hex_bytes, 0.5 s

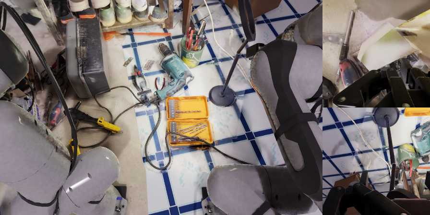R 298 503 447, 0 86 51, -100 0 1, 89. L -596 818 426, 0 100 -1, -95 0 31, 17. Camera 919, -1 87 49, 100 1 0

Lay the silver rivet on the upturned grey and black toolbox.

8008008008008008000097FA803803800800800FF4
